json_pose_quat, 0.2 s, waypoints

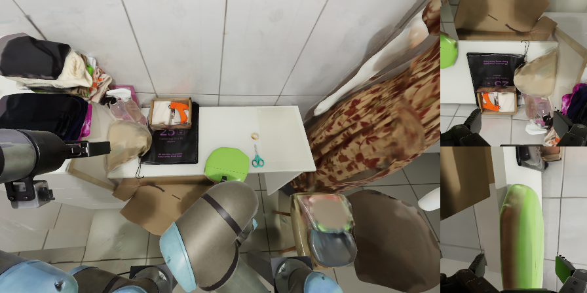R 391 -22 28, 91 -24 -35, 34 -9 94, 87. L 381 327 443, 50 -1 -87, 0 100 -2, 88. Camera 175 33 850, 44 -5 -90, -5 -100 3
{"right": {"position": [0.391, -0.022, 0.028], "rotation": [0.453, 0.652, 0.499, 0.348], "gripper": 0.087}, "left": {"position": [0.381, 0.327, 0.443], "rotation": [0.257, -0.003, 0.966, -0.008], "gripper": 0.088}}

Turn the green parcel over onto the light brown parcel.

{"right": {"position": [0.406, -0.023, 0.023], "rotation": [0.445, 0.656, 0.507, 0.338]}}
